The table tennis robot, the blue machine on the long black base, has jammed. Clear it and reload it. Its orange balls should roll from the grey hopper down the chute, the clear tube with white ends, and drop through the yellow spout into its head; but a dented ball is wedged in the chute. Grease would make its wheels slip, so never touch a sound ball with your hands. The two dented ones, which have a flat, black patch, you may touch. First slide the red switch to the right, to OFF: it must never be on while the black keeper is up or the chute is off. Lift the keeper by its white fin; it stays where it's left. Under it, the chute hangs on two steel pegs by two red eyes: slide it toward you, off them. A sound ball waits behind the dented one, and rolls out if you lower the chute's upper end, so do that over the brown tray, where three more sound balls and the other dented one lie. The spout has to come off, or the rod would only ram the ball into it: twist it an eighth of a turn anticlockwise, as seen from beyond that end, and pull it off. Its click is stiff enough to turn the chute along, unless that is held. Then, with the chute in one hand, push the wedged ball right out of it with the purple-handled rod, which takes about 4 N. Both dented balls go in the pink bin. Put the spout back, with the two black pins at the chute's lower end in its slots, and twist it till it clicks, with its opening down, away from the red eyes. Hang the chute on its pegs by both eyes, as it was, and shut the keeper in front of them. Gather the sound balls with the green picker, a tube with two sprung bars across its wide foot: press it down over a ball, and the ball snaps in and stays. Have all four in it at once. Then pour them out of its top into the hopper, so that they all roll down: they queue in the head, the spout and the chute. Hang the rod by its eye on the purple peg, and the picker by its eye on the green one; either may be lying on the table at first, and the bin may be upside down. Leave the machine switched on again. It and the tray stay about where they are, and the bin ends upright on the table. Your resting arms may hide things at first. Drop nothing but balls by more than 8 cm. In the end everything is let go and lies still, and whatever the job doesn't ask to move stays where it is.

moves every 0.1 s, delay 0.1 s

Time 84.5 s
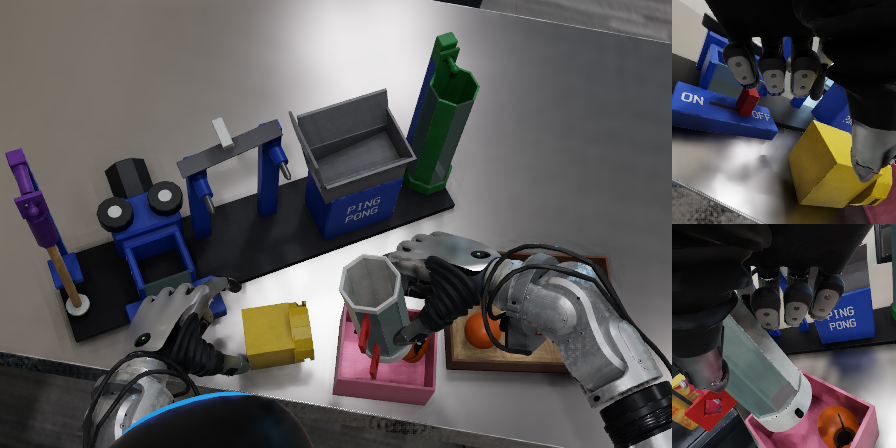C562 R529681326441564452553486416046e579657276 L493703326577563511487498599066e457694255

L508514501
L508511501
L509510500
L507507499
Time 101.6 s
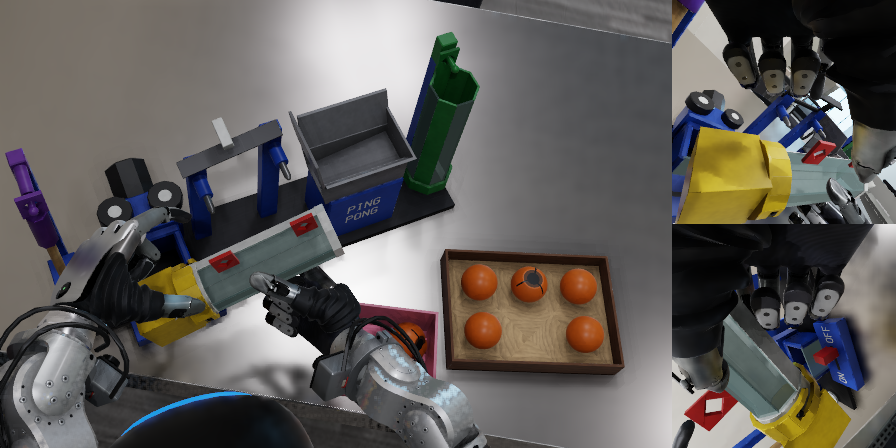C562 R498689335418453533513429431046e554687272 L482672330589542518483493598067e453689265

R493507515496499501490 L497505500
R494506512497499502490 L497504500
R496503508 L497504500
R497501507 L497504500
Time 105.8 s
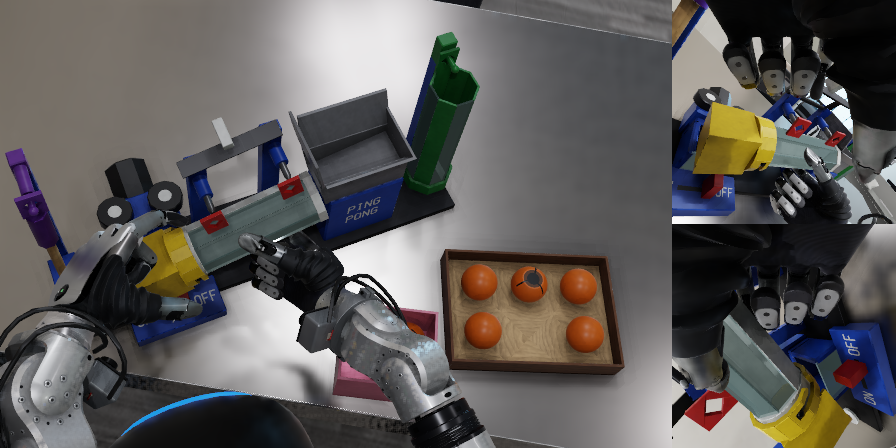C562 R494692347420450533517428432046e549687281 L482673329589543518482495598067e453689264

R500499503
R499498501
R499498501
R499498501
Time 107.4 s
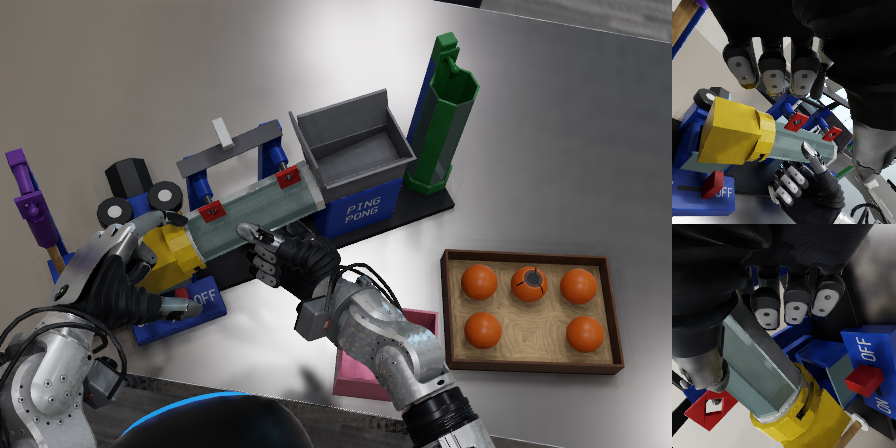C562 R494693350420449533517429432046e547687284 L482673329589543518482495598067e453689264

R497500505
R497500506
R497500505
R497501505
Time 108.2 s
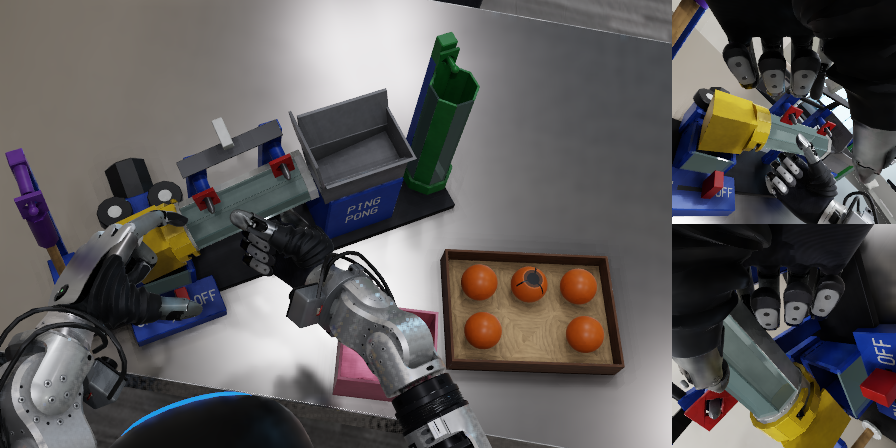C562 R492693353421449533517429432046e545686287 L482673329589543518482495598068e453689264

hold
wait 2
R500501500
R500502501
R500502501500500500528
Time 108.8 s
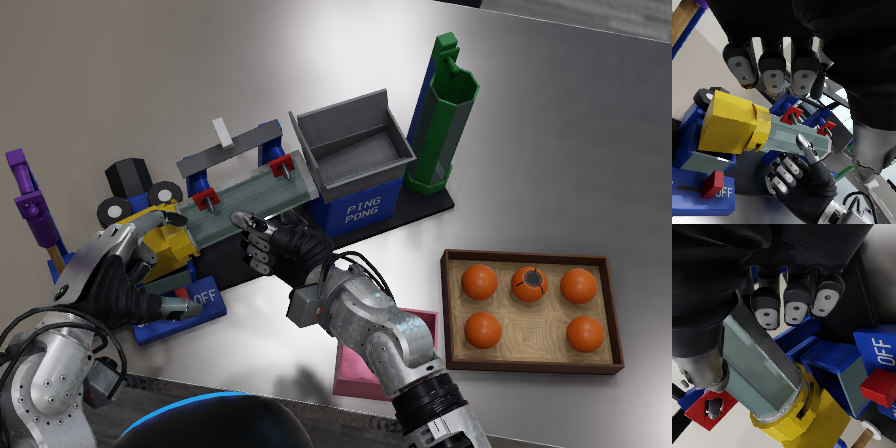C562 R492693353421449533517429431046e545686287 L482673329589543518482495598068e453689264

R500502501500500500528
R500502500500500500521
R500502500500500500505
hold
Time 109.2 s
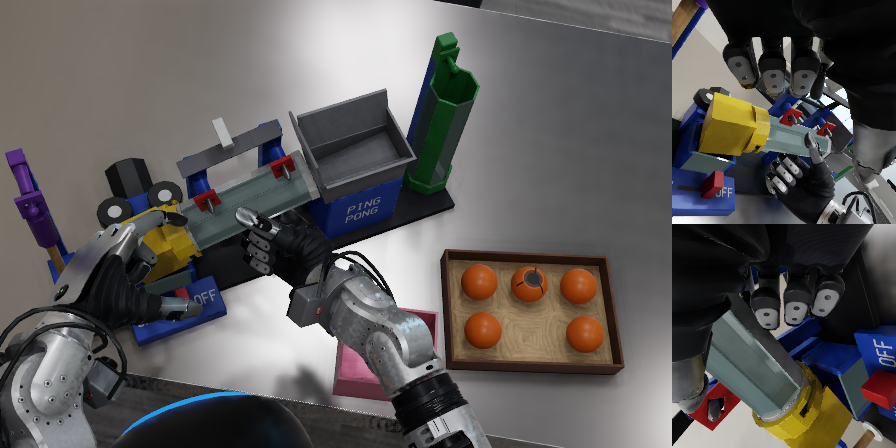C562 R492693354421449533517429431068e545686287 L482673329589543518482495598068e453689264

hold
hold
R501505496496501498500
R503509492492502496500
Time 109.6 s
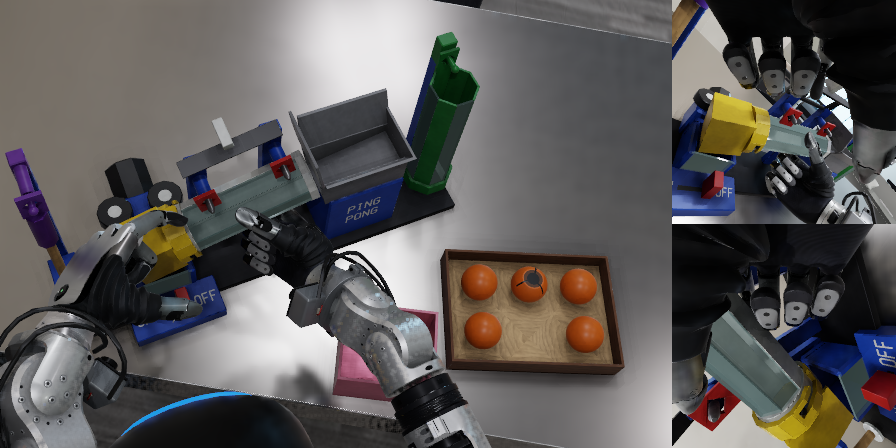C562 R492693354421449534516429431068e545686286 L482673329589543518482495598068e453689264

R506506484486503493500
R508502479481504492500
R509496476482503493500 L499489511503498504496
R508493476485502495500 L498478521505496508500
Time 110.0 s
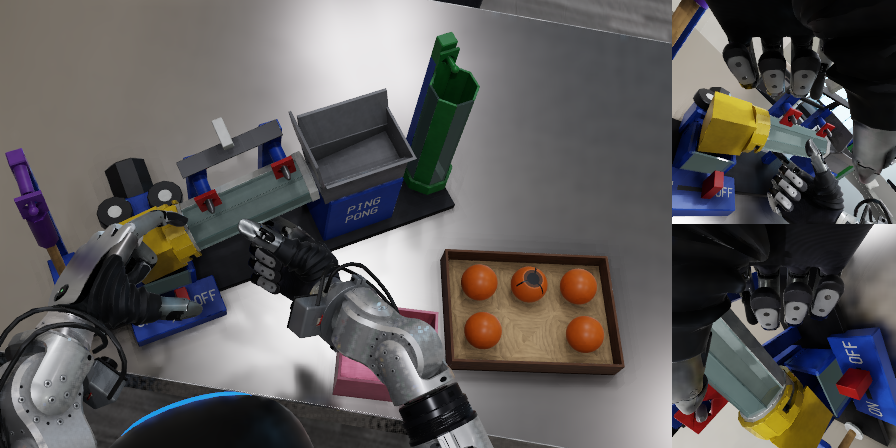C562 R495694348419463546506417444068e547687283 L482672330588543519482494598068e453687267

R508493477488501496500 L497474526506495510500
R511483476495499499500 L495474532506493512493
R514472476501498502500 L494474538507492514493
R522472485507501498500 L493486542509490516494
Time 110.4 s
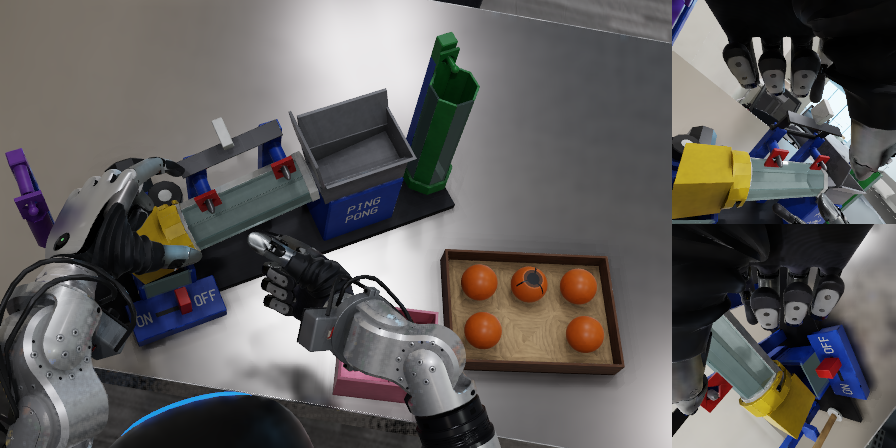C562 R499688340419468549503414449068e549687281 L481661341580553529477481596060e452681275

R529474496511505494500 L493502542509490516500
R523486501508505494500 L495507528506494511500
R523495506505508492500 L505508521505497508500
R526502510504512488500 L513508518505498506500
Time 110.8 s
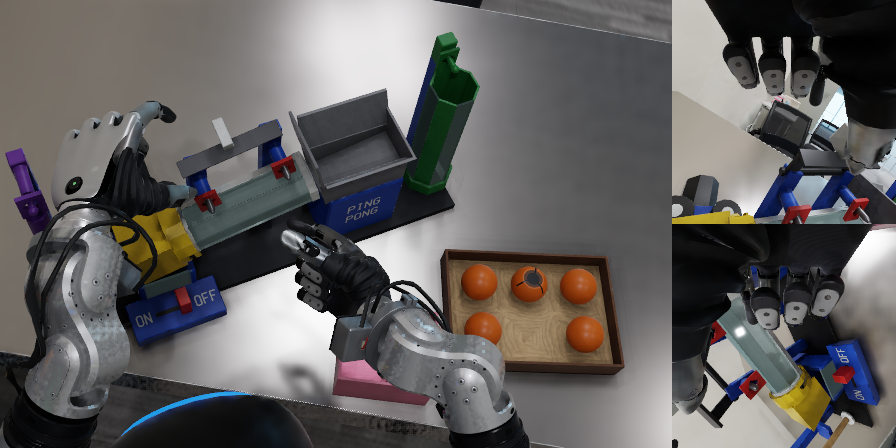C562 R506680340420467550495420440068e554686279 L479663352569561539473471592058e454676280

R534503513505515484500 L519503516504497505500
R537503514506516482500 L522497511503499503500
R539501514506516482500 L514495506
R539500513506516482500 L505497503
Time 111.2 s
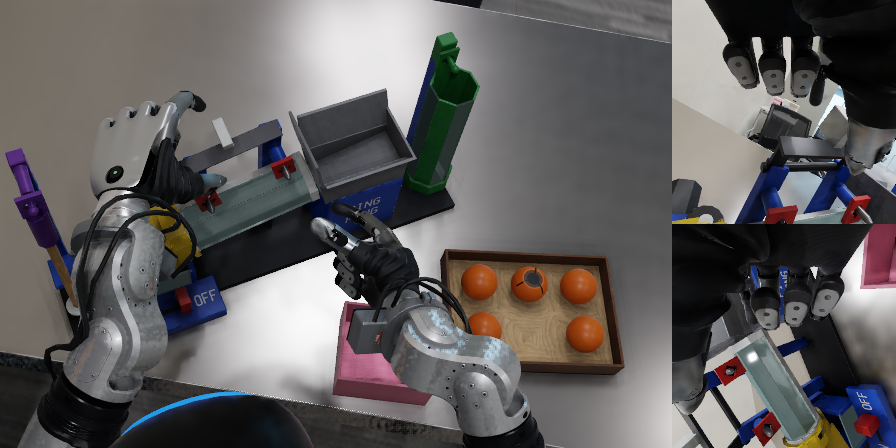C562 R517680345424477561471428437068e557684279 L486665356567562541473468591058e458676282

R540498513506516482496 L501496502
R539498512506516481500 L501495501
R540496512507516481500 L501495501
R539496512507516481500 L502495501
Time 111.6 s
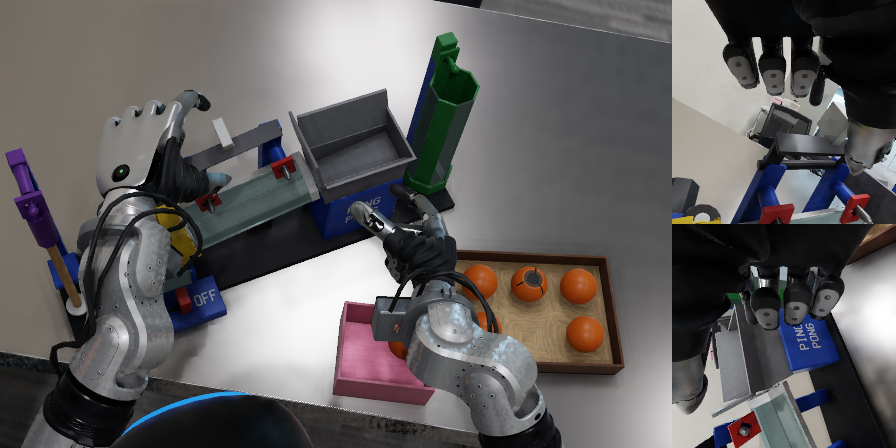C562 R527678348430485570451440437068e560682280 L486665357566562542473468591058e459675282

R539495513507515481500 L502495501
R538495513506515480500 L501495501
R535498516506515480500 L501495501
R533500519506515480500 L502495501
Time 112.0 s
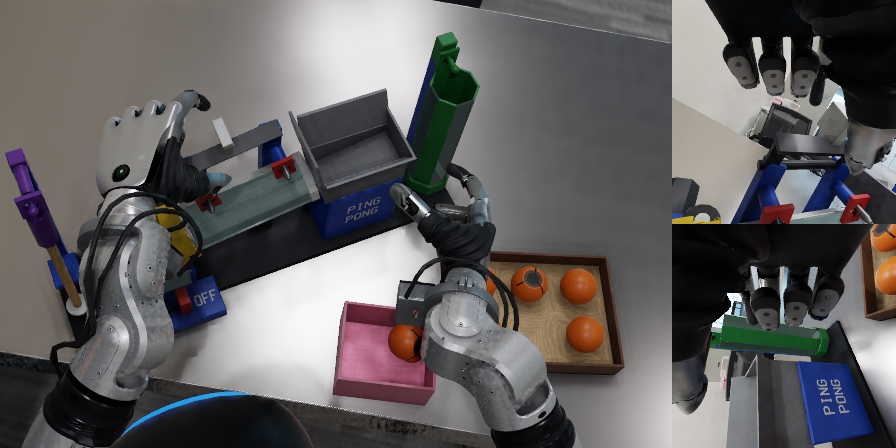C562 R539675353440492580428461443068e562680281 L486665357566562542473468591058e459675282

R528503523507514480500 L501495501
R523506523506513482500 L501495501
R518506520505510485500 L502495501
R515506517503508487500 L502495501
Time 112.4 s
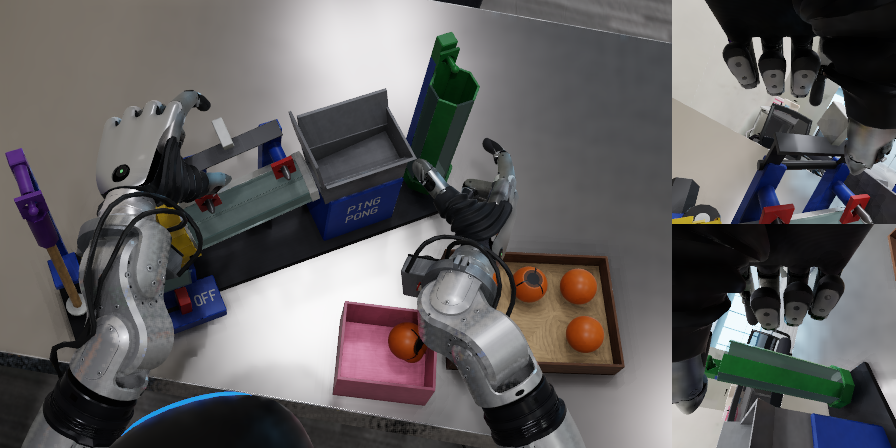C562 R545675361450496587416479450068e562678285 L486665357566562542473468591058e459675282

R513506514502507489500 L501495501
R511505512502506491500 L501495501
R511504510502505492500 L502495501
R510503508502505493500 L502495501
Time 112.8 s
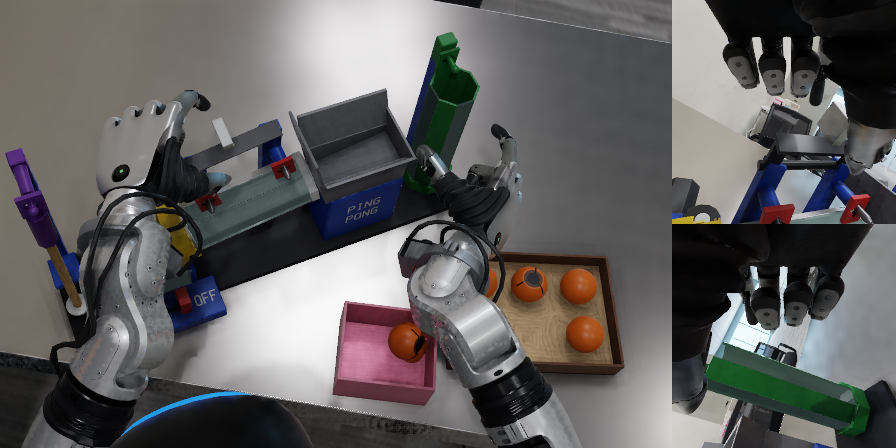C562 R547677365454497589412489454067e560678288 L486665357566562542473468591058e459675282

R509503508501504493500 L501495501
R509502508501504493500 L501495501
R509503507501504494500 L502495501
R509501504501504495500 L502495501
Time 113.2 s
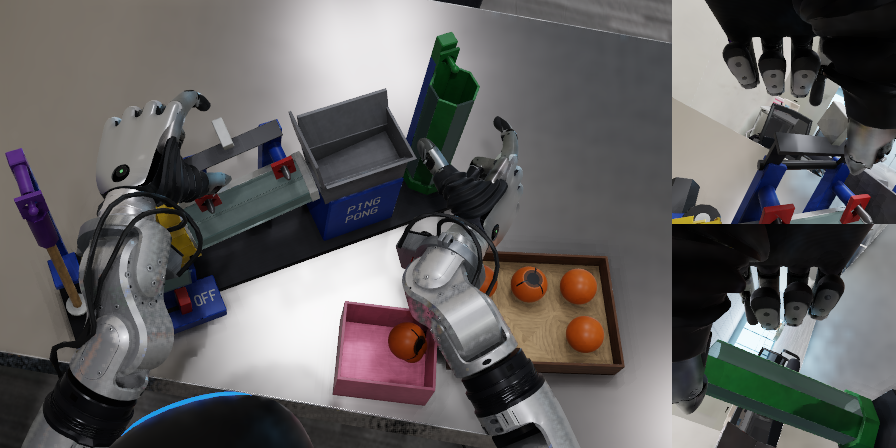C562 R548678368456498590410494456067e559678289 L486665357566562542473468591058e459675282

R508501502501503496500 L502495501
R506500501500502497500 L502495501
R506500500 L502495501
R506500500 L500496500
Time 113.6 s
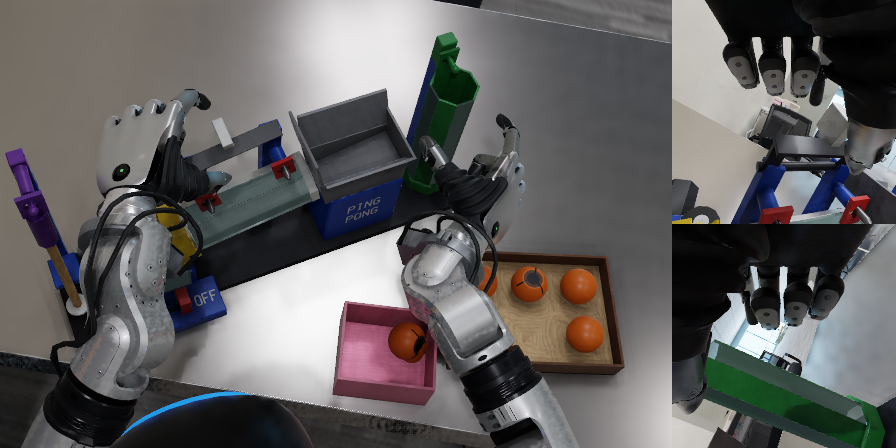C562 R548678369457498590410496457067e559678290 L486664357566562542473467591058e459675283

R506500500 L500498500
R506500500
R506500500
R506500500
R506500500
R505500500
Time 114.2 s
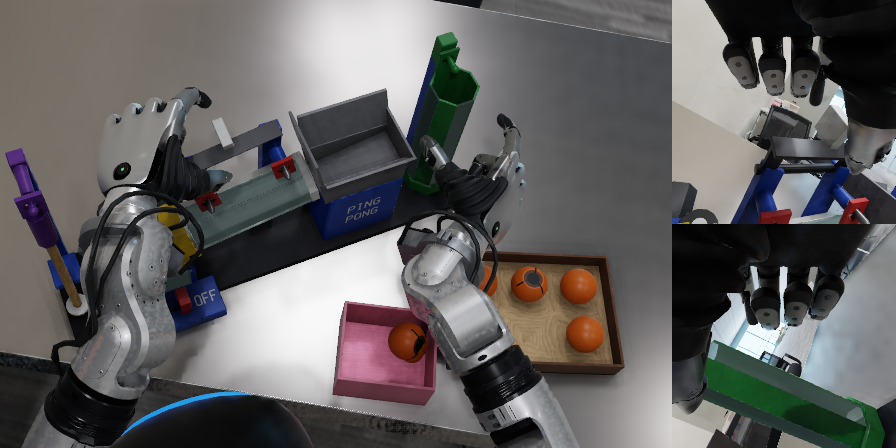C562 R549678369457499590410496457067e559677290 L486664357566562542473467590057e459675283

R504499500
R503499500
R503500500
R503500500
R502499500
R502499500
R502499500
R502499500
R502499500
R502499500
R502499500
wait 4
L506502492500499500500
L511504484500498500500
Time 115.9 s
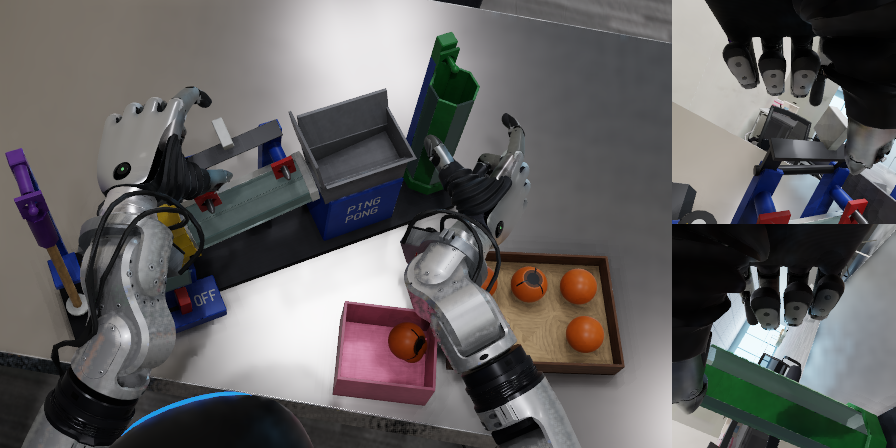C562 R550678369458499591409497458067e559677290 L486664356566562543473466590057e459676282

L513507478
L512508476
L512511478
L512512481
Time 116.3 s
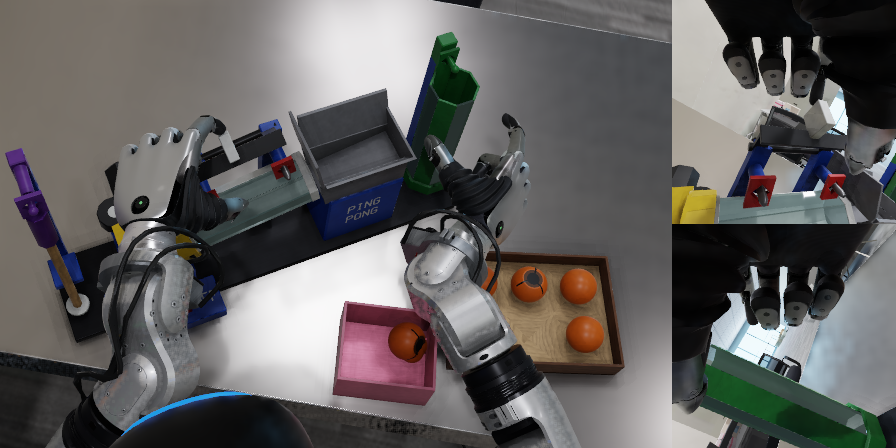C562 R550678369458499591409497458067e559677290 L491666349565562545471466589057e460679279

L509511487
L507511490
L505512493
L504512495
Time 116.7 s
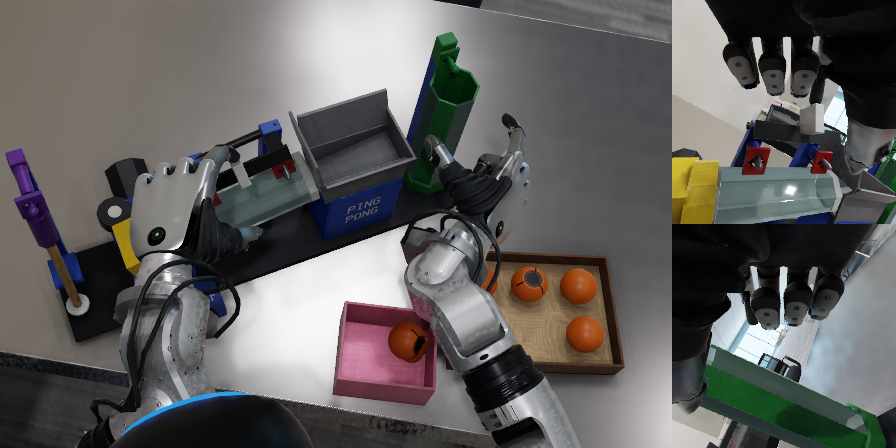C562 R550678369458499591409497458067e559677290 L494669345565562544472466589057e461682277

L503509497
L502509497
L503509497
L503510496
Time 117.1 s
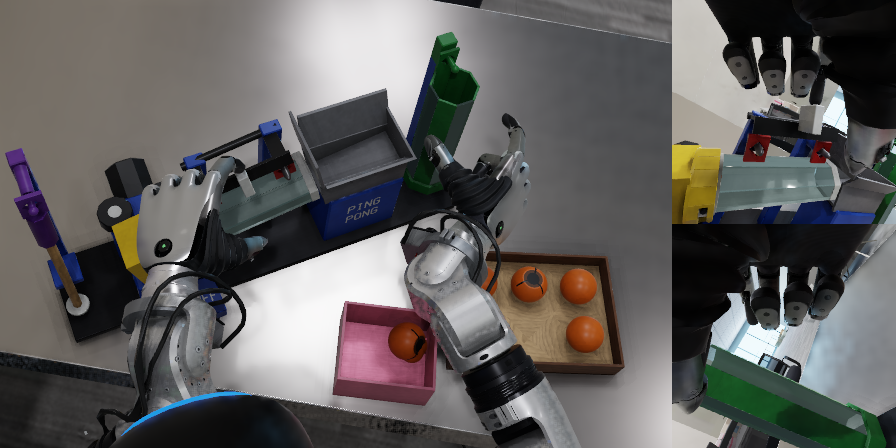C562 R550678369458499591409497458067e559677290 L495671344565562545471466589057e462684275

L503510496
L503509496
L502506498
L501504499
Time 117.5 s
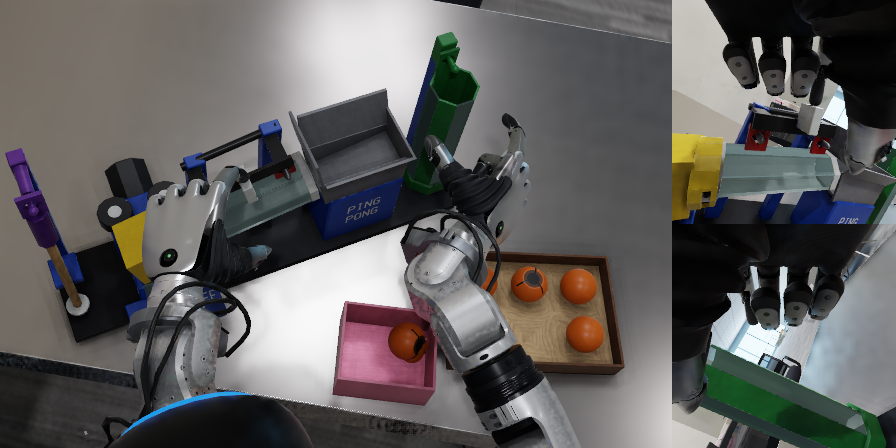C562 R550678369458499591409497458067e559677290 L496673343565562545472465589057e462685274

L500504499
L500504499
L500504499
L500504499
L500504499
L500503500
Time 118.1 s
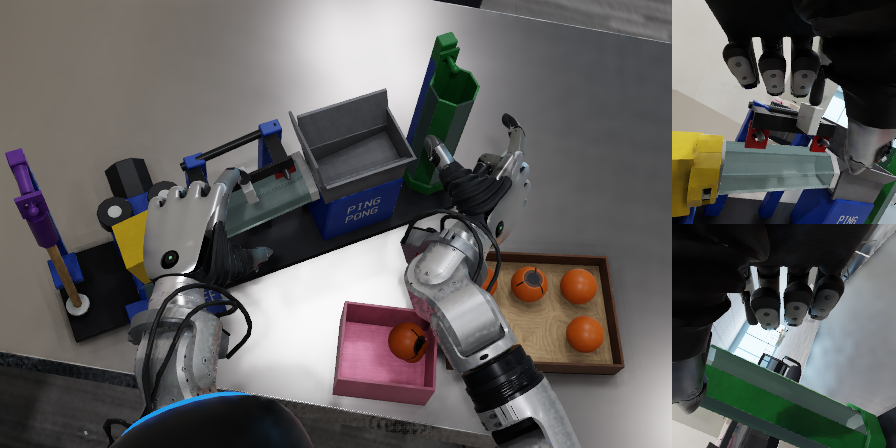C562 R550678369458499591409497458067e559677290 L496674343565562544471466590057e462685274

hold
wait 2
R496501509498500499500 L504495488498501501500
R493502518496499497500 L507489476498501502500
R491503520496499497500 L501501471495502506500
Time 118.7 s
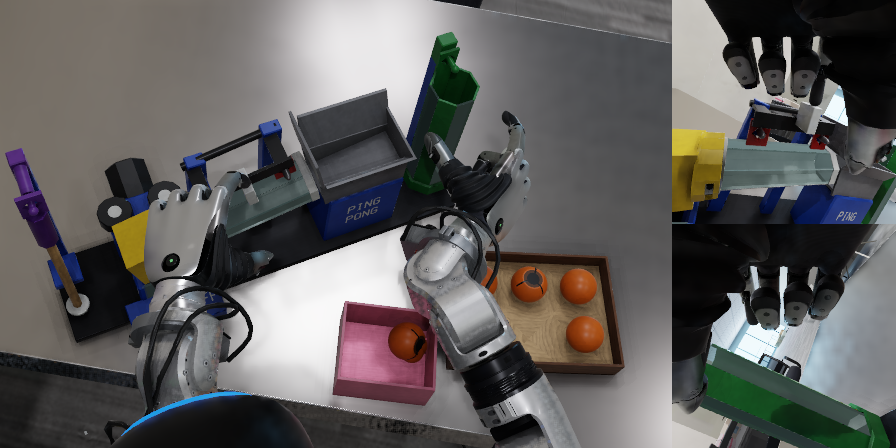C562 R549677370458500591409497458067e559677291 L496673341565563543472467590057e462685274

R493506516497499497500 L491517474492503509500
R495505510 L489521483492503509500
R492504510 L489524484491503509507
R490503512 L489526483491504510507
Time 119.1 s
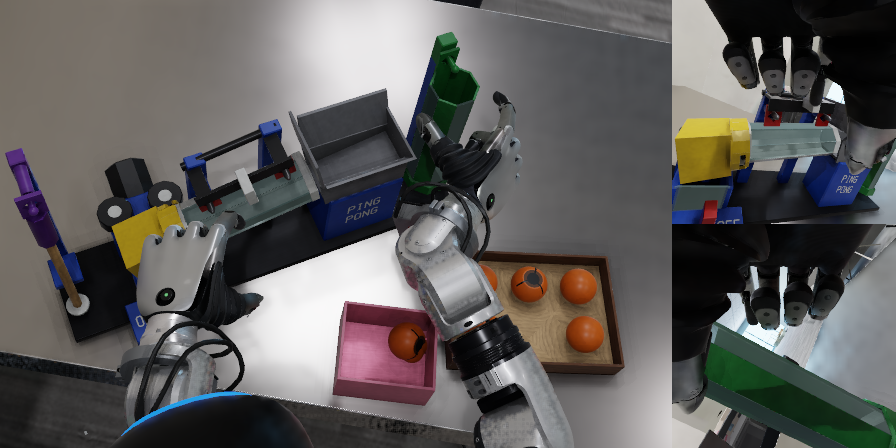C562 R548678376458504591409499458067e555675296 L494678332559573534479473594058e456686271

R491502510 L489524485492503508500
R494502506 L490523485492504508506
R495502502 L490523485492504508505
R495500501 L488524485492504509500
